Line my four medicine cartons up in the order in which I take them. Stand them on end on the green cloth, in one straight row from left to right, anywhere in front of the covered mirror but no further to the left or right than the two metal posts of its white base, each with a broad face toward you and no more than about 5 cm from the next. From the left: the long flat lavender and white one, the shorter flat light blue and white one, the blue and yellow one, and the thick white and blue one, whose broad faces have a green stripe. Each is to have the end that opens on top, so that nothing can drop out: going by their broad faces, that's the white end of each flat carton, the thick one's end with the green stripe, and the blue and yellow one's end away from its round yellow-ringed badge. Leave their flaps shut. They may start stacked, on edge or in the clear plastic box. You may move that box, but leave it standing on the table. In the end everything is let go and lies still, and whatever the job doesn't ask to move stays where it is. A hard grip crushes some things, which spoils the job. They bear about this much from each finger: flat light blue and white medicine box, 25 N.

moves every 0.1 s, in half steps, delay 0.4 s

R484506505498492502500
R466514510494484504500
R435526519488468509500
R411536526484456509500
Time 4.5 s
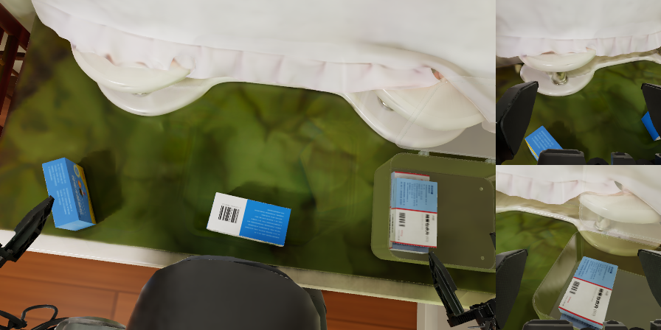C576 R568629256473526593596505527082e548631185 L433612274548525584587493452082e424631218

R385546529482444509500
R369552528482438509500
R359554523486432501500
R355556517492428494500
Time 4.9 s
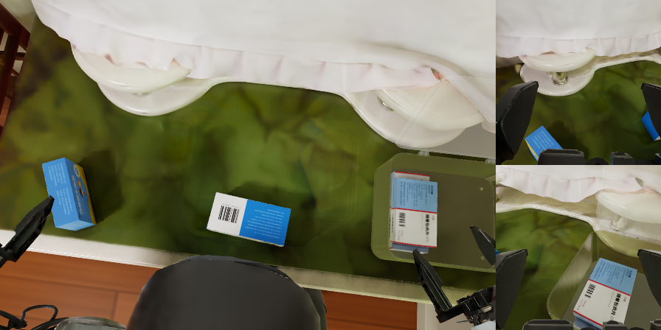C576 R559632259458528586591510541082e550631187 L433612274548525584587493452082e424631218

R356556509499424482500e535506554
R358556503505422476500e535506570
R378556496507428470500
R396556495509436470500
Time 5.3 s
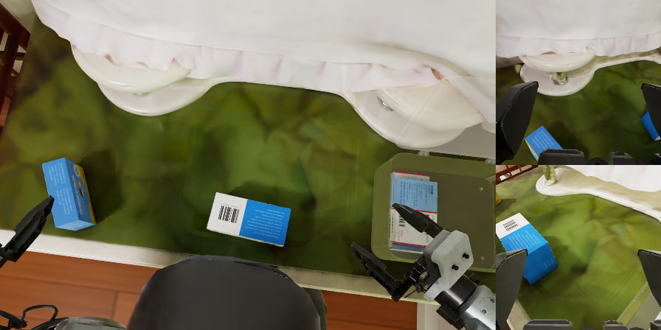C576 R536640264429533562569517571082e555632194 L433612274548525584587493452082e424631218

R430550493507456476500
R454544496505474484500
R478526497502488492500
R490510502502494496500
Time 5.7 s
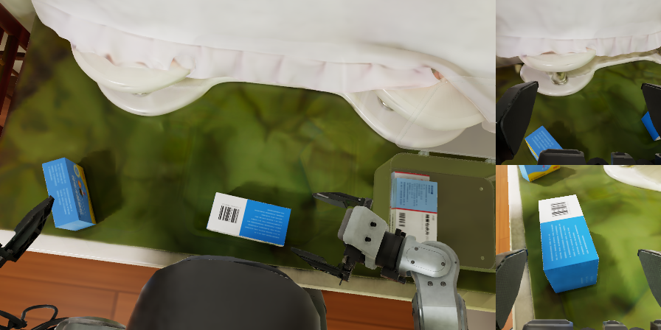C576 R515649265414544528533505594082e560634205 L433612274548525584587493452082e424631218

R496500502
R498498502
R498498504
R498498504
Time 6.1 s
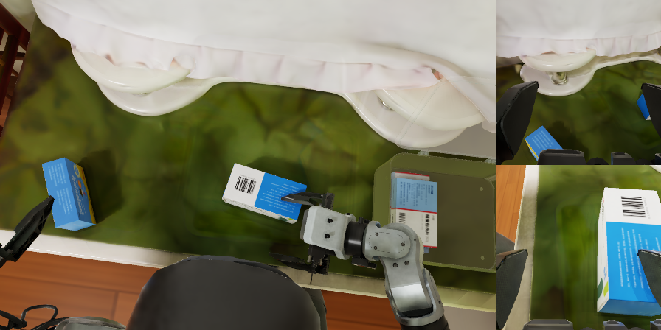C576 R509654264415549518523503597082e560635211 L433612274548525584587493452082e424631218

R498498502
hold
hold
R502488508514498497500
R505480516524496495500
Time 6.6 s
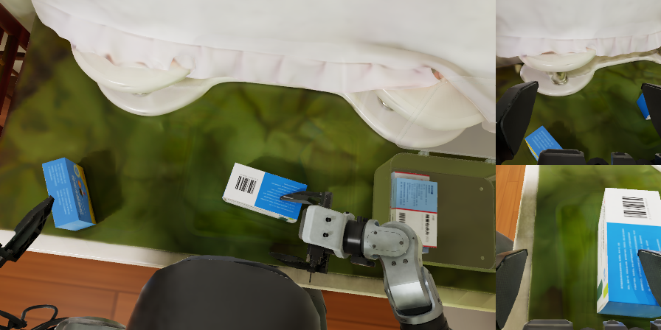C576 R509654264415550518522502597082e560635211 L433612274548525584587493452082e424631218

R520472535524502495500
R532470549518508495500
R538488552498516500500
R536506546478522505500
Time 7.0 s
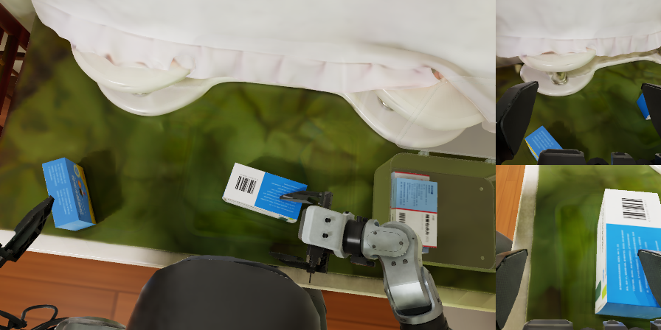C576 R509654265415549519521498598082e560635211 L433612274548525584587493452082e424631218

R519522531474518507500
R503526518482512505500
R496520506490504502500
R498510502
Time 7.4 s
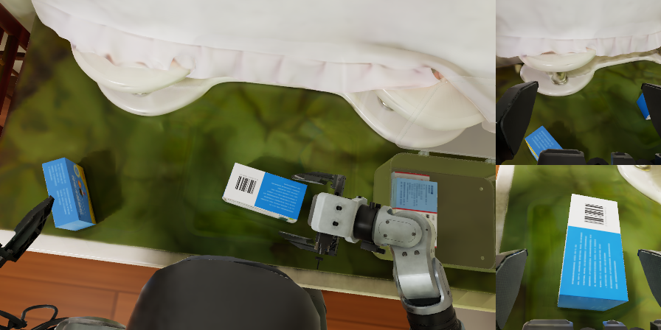C576 R514651274418550528528491596082e561634215 L433612274548525584587493452082e424631218

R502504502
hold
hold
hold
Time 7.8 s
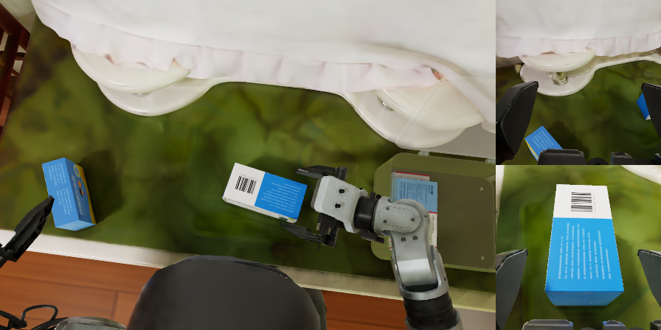C576 R514654275418550527531500595082e560635218 L433612274548525584587493452082e424631218

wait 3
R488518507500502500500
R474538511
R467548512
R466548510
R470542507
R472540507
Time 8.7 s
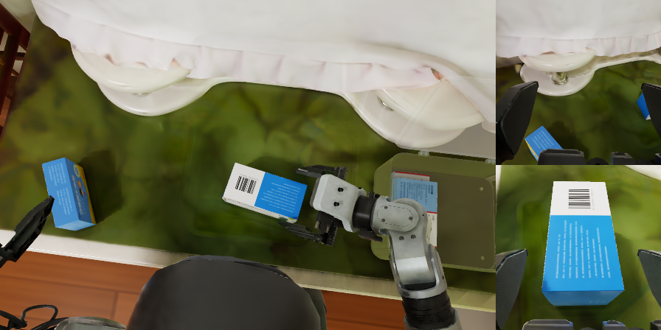C576 R513657276418550528533501594082e559636218 L433612274548525584587493452082e424631218

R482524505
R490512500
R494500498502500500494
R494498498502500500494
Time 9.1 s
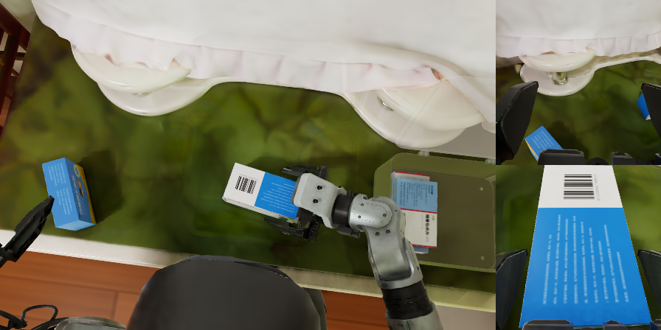C576 R508664278419551528533501594082e555638220 L433612274548525584587493452082e424631218

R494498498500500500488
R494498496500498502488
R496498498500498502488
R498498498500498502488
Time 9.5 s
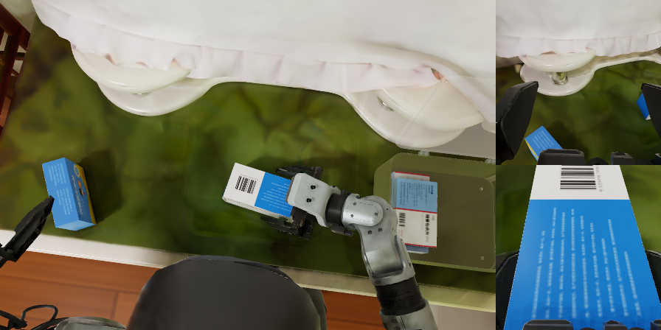C576 R507666279419551529534501594077e554639220 L433612274548525584587493452082e424631218

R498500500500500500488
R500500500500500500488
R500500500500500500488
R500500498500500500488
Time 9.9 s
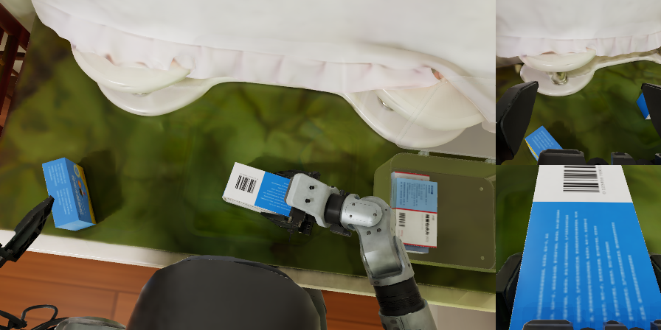C576 R507666278419551528533501594060e554639220 L433612274548525584587493452082e424631218

R500500500500500500494
R500500500500500500494
R500482500500498500494
R500464500500498500504
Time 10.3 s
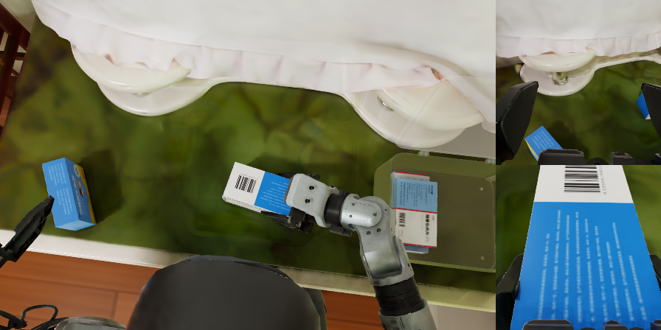C576 R507666278419551528533501594058e554639220 L433612274548525584587493452082e424631218

R509446512495480486500
R517434523489462474500
R538442536484458447500
R554458536477466429500
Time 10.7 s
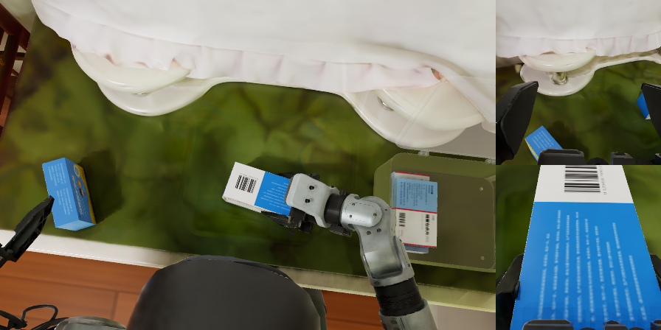C576 R507664278419552528533501594058e555637224 L433612274548525584587493452082e424631218

R576472545482484409500
R591480552485496401500e488372597
R603490553493506392500e472374579
R610494551497510386500
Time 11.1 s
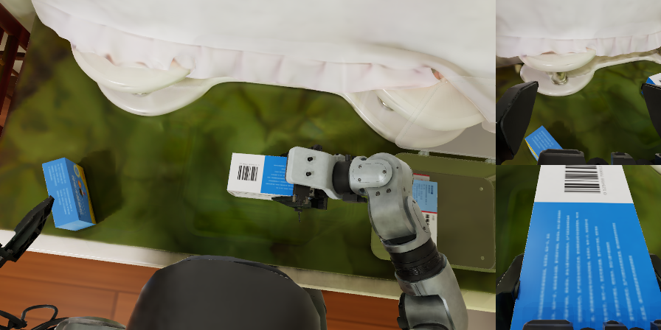C576 R511652285432573506508499600058e558625239 L433612274548525584587493452082e424631218

R614508541495510386500
R618512541497510386500
R612520531494518408500
R601518523495524430500
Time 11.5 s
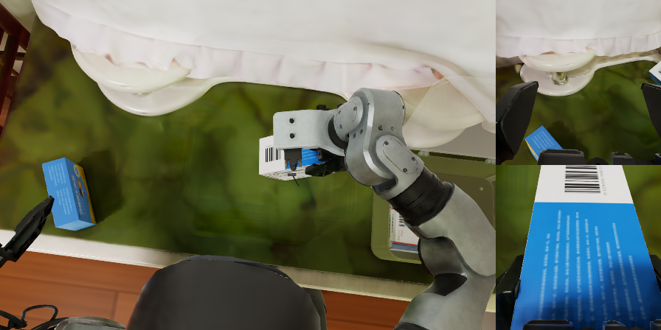C576 R525648294488599501502499600058e554606256 L433612274548525584587493452082e424631218

R573516517498522460500
R541514514503516480500
R521504513506510494500
R513496511506506498500e492492502
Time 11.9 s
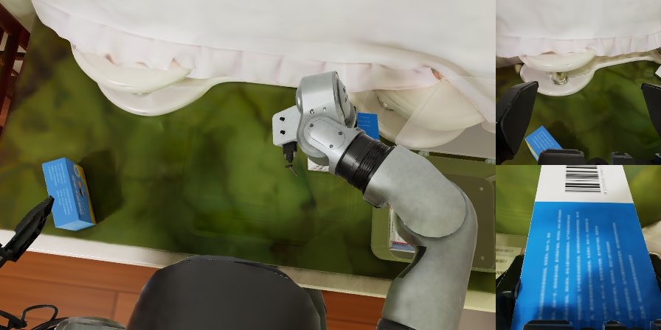C576 R541653298543590495505503600058e543599263 L433612274548525584587493452082e424631218

R511486512506504498500e496484502
R508486510506504498500
R507486512506504500500
R505486512508504500500
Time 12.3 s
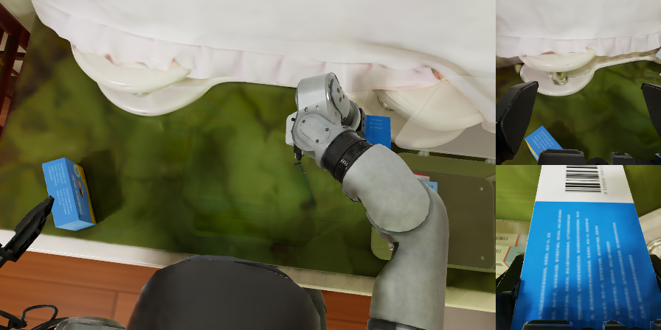C576 R545656298549586491510504599058e538601264 L433612274548525584587493452082e424631218

R504488510506504500500
R502490508
R502494504
hold
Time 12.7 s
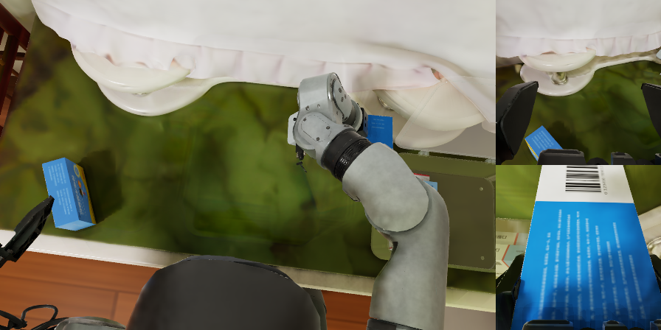C576 R546656298550586491511504599058e538600264 L433612274548525584587493452082e424631218

hold
hold
R500506500
R498510500500498498500
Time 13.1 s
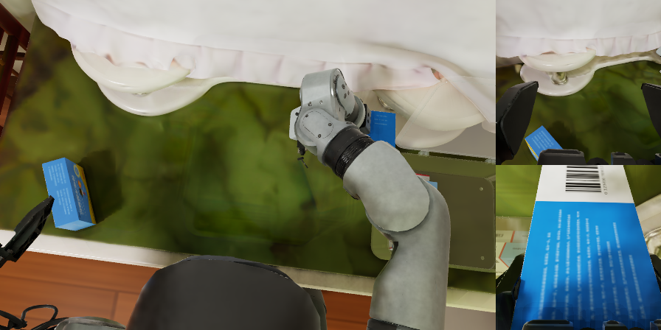C576 R546655299550586492512502599058e538600264 L433612274548525584587493452082e424631218

R498514500
R500518498
R504518498
R504516498e488496503
R502516498e488494503
R502520494
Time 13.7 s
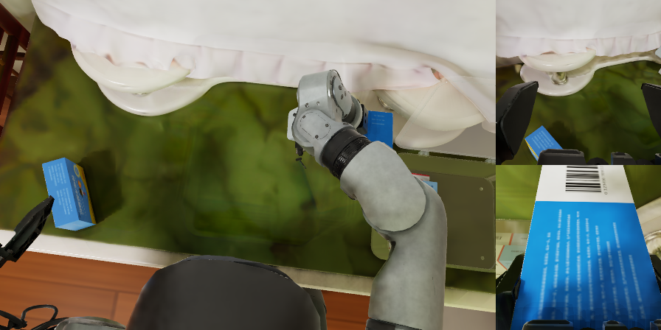C576 R545656300550586493511501599058e537600264 L433612274548525584587493452082e424631218

R504522494
R500500500500500500500
hold
hold
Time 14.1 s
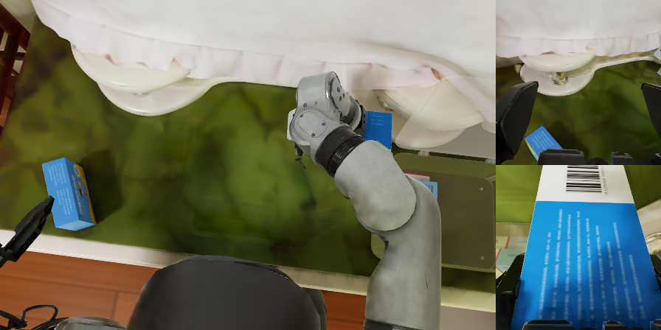C576 R545657300550586494512500599057e535600264 L433612274548525584587493452082e424631218

hold
hold
R502500498500502500516 L492514506497500514482
R502500498500502500516 L485528515493500526482
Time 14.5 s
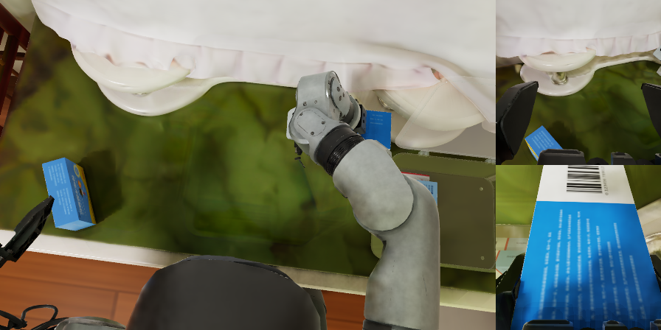C576 R545657300550586494511500599057e535600264 L433612274548525584587493452082e424631218

R500500498500500500511 L473552525490504553489
L465564532489508571500
L465572530494520592500e496468448
L467572524499532606500e496464450
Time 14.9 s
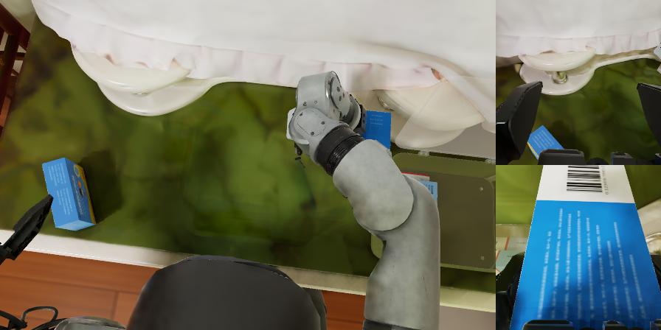C576 R545657300550586494512500599071e535600264 L432614274547530583587498451066e424630216

R494482502e488476503 L479562513501546610500
R488462503e486462503 L484552507501554610500
R482444501 L490548498497562606500
R480440495 L492546492493566604500
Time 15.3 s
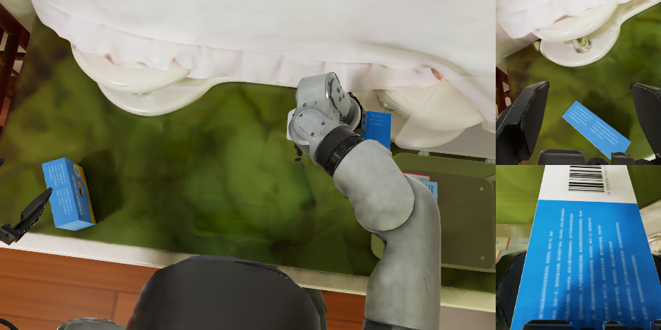C576 R545657300550586494512500599072e535598264 L426627278533555576575534443065e423627210

R478432497 L496542490489572601500
R476430497 L497540488486574597500
R486446499492484504500 L499538488484578593500
R498462498490468510500e519446485 L497540486482580589500
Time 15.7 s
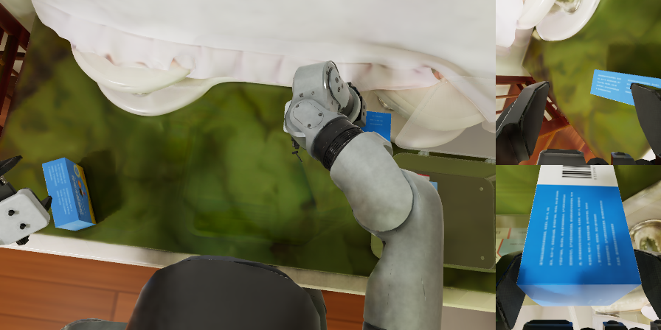C576 R543647302551586496512498599072e533592264 L424636278518573566519564425065e422621205

R516482491487434521500e569434467 L497538486482582585500
R525496483487410529500 L497536486480582581500
R540510460486394533500 L498530490481574571500
R538512450489382533500 L498526492483568561500
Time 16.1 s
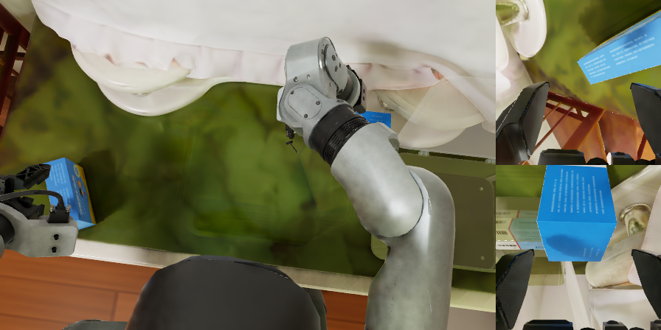C576 R540637302550587497508499600072e534584263 L424642277504583556458552426065e419616206

R543510438497386528500 L496526496490544539500
R541510430503390526500 L496526500493528524500
R541506426507410522500 L496516502498510510500
R539506426509424520500 L496506502498504506500
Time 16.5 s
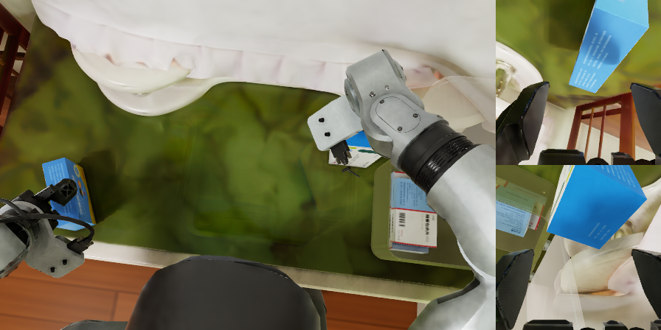C576 R550634297528595513456500590072e554575250 L425648275488587548410510458065e416611211

R531504440507448516500
R526502453505464512500 L496498502
R511502473502478506500 L498496502
R503502488500488502500 L498496502
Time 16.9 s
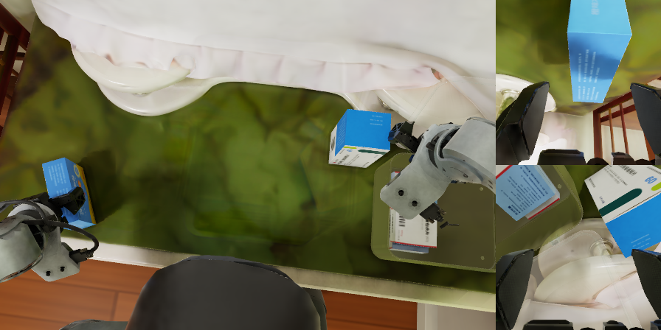C576 R560635285500596527418484556072e569576233 L424652275485587546405500469065e416610213

R496502498498494498500 L498496502
R496502500 L498496502
R496502500
R496502500
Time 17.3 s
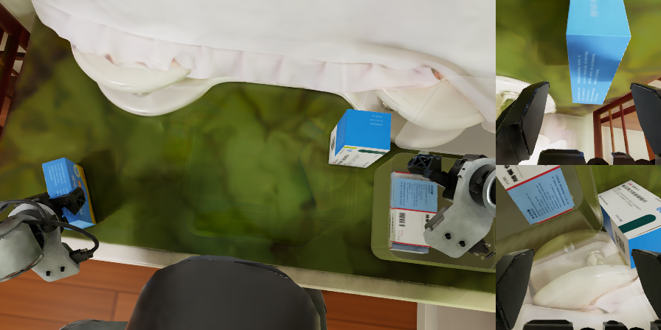C576 R563635279491595530412478543072e572578225 L424652275485588546405500469065e416610213

hold
hold
hold
hold
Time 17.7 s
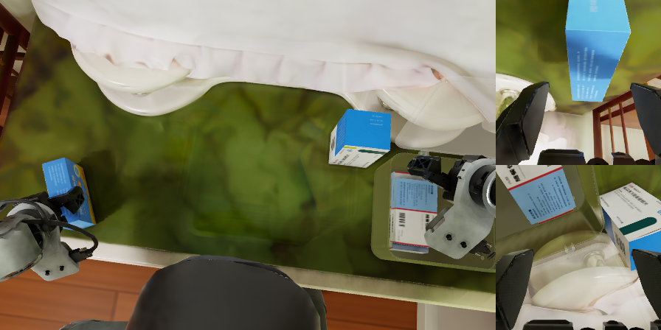C576 R564635279491595529412479543072e572578225 L424652275485587547405500469065e416610213

L496522506
L494544510
L493556512
L492558510
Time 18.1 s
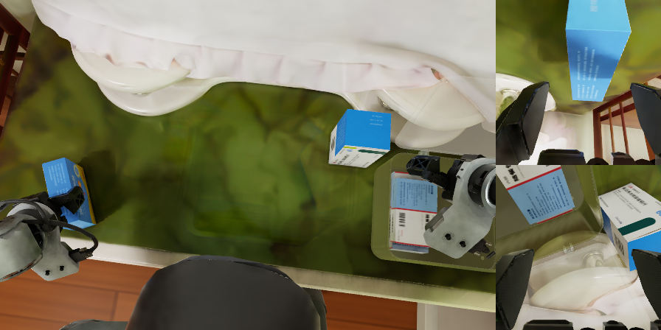C576 R563635280491595529412479542072e572578225 L424652275485587547405500469065e416611213

L492552510
L492546508
L496530504
L498516500
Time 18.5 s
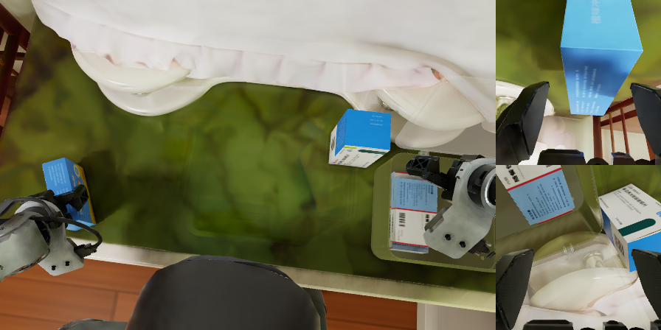C576 R563635279491595529412479542072e572578226 L423659277484587547405500469065e416613214

L500506500500500500494
L500502502500500500494
L502500502500500500488
L502500502500500500488
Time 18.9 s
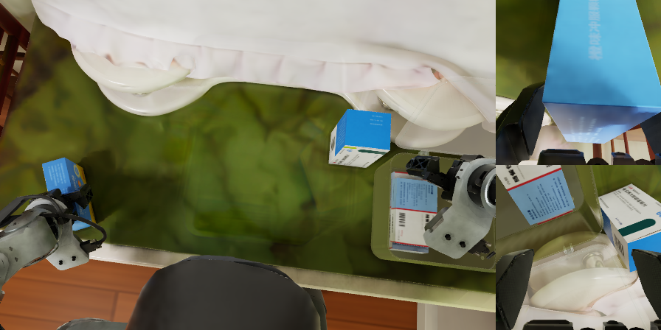C576 R563635279491595529412479542072e572578226 L422665278484587546405499469065e416616215

L502498502500500500488
L502500502500500500488
L502500500500500500488
L502500500500500500488
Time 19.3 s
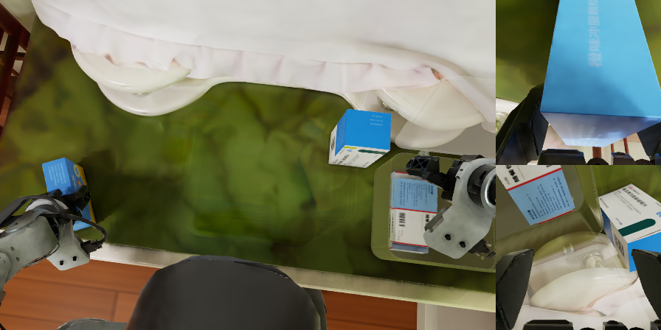C576 R563635279491595529412479542072e572578226 L422665278484587546405499469050e417616215

L500500500500500500488
L500500500500500500488
L500500500500500500488
L500500498500500500494
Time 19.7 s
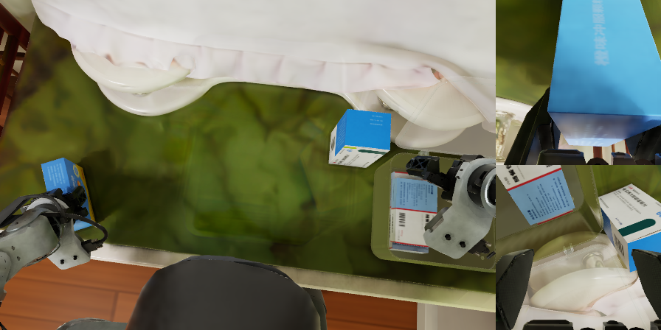C576 R563635279491595529412479542072e572578226 L422665278484587546405499469037e416616216

L500500500500500500494
L500482500500500500494
L500466500502498500504
L529458513507490484500
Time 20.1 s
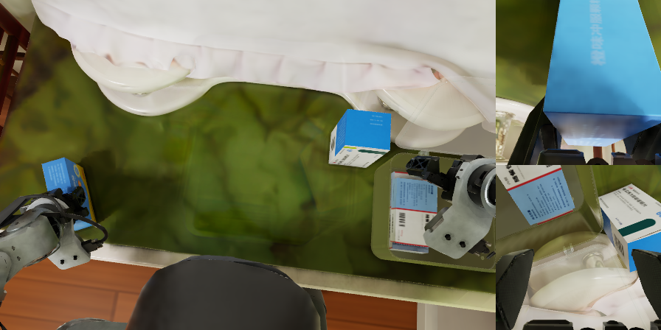C576 R563635279491595529412479542072e572578226 L422665278484587546405499469035e416616216

L557458525511480467500
L598466539509480442500
L624476540507484426500
L642486539498490414500
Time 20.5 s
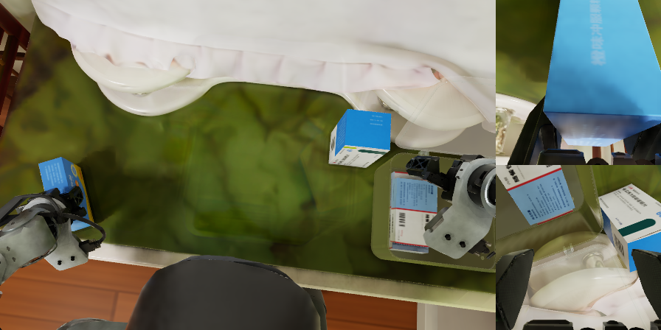C576 R563635279491595529412479542072e572578226 L423661278484587546406501467035e416615216

L648492537490492410500
L650498533480496411500
L650500531472498411500
L651504525462500416500
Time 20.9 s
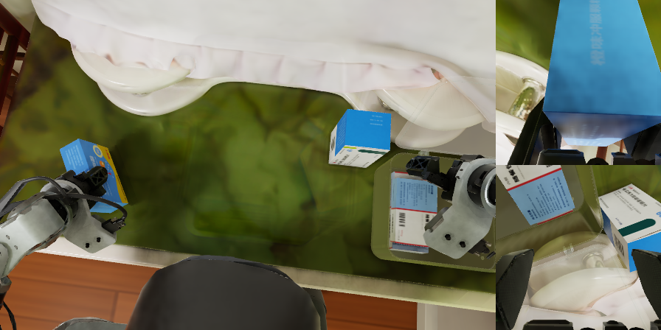C576 R563635279491595529412479542072e572578226 L442655286513585552417538459036e417619222

L651506523454500420500
L651508519443500429500
L649508519435502435500
L649506517425502445500
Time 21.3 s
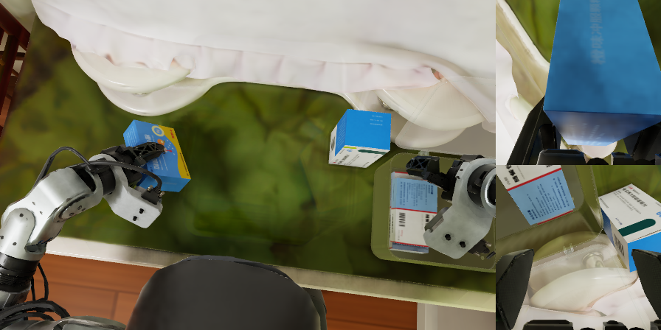C576 R563635279491595529412479542072e572578226 L468653294554572543447569451036e422627234

L647508517420502454500
L641512515410500468500
L635518514405498480500
L603524509414494500500
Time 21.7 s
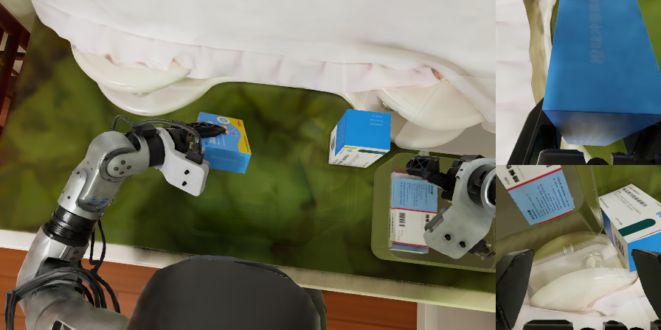C576 R563635279491595529412479542072e572578226 L492653298579556525474567430036e433635246

L572530505425494514500
L536532502453496516500
L520530501474498509500
L508516500494500504500
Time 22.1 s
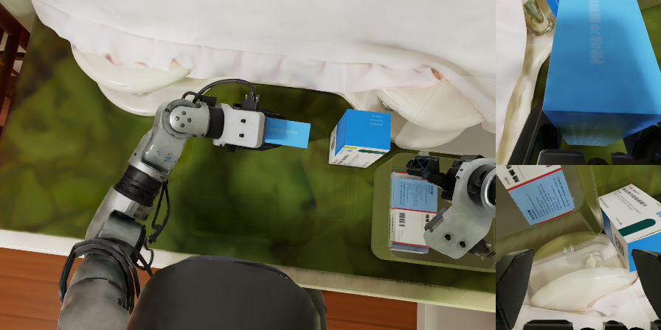C576 R563635279491595529412479542072e572578226 L519655302589546497486521403035e454635260

L512494501
L512490499504504500500
L512490497504504500500
L512490497504504500500
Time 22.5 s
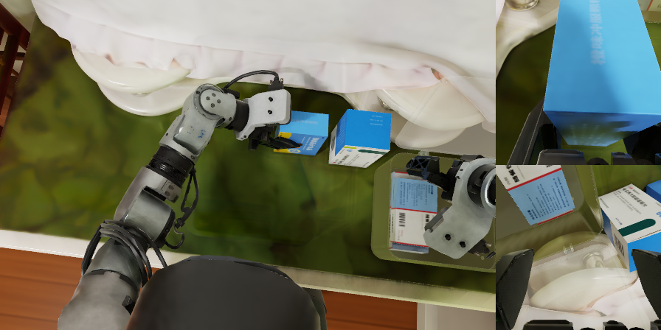C576 R563635279491595529412479542072e572578226 L522661303586551489489497401035e462632265

L512490497504504500500
L510492500504504500500
L506492502
L502494502
L500496502
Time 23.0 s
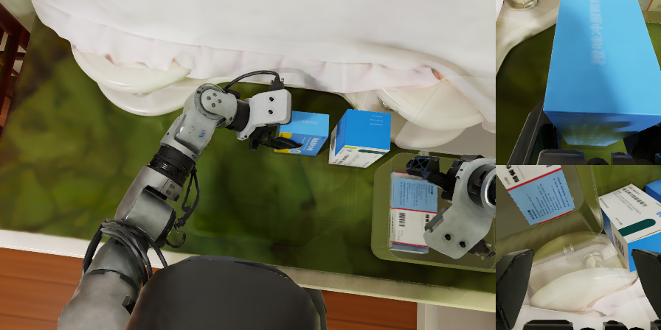C576 R563635279491595529412479542072e572578226 L522661302585551489489497401035e463631265

L500496502
hold
hold
L500502502
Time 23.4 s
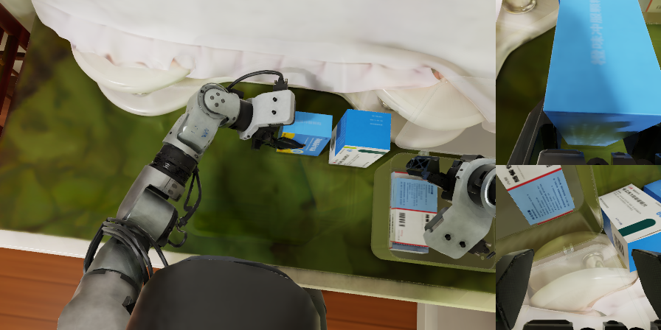C576 R563635279491595529412479542072e572578226 L523660302585551489488498401035e463631265

L500504502
L498508502
L500508500
L500508500
L502510500
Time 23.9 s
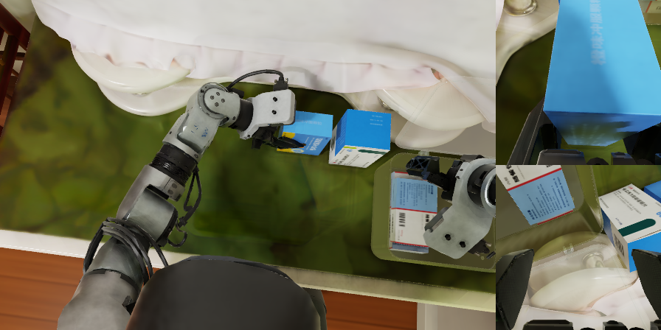C576 R563635279491595529412479542072e572578226 L523660303585551489488499401035e463631265

L500512498
L500514498
L500500500500500500500
hold
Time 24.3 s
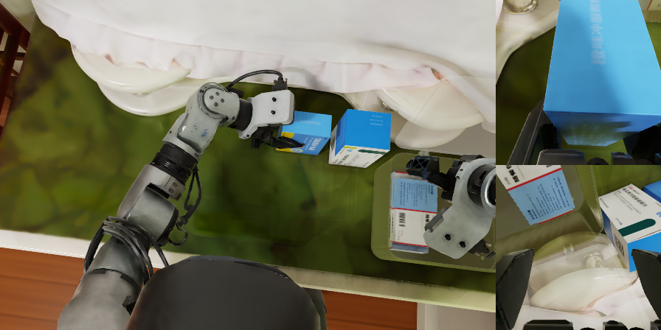C576 R563635279491595529412479542072e572578226 L523661303585551489487500401036e464631266

hold
hold
hold
L500502500500500500515
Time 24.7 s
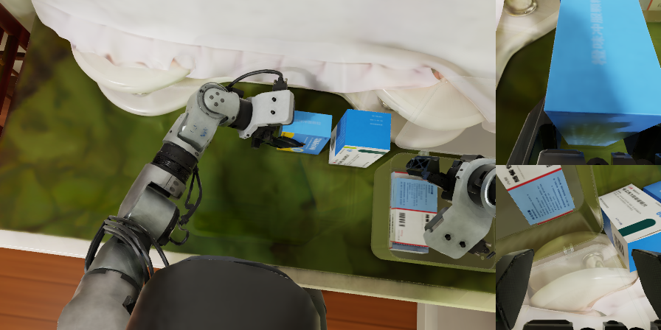C576 R563635279491595529412479542072e572578226 L523661303586550489487501401036e464630266

L500502500500500500515
L500502498500500500511
hold
hold
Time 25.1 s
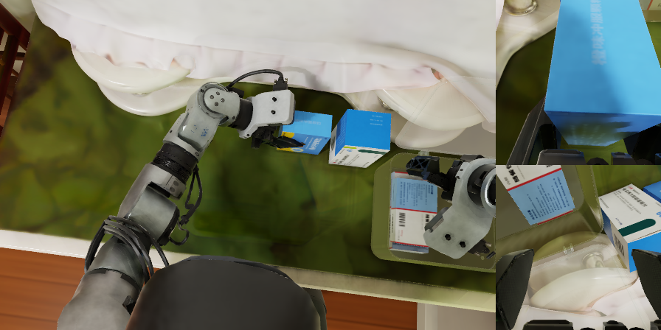C576 R563635279491595529412479542072e572578226 L523661303586550489487500401039e464630266

hold
hold
hold
hold
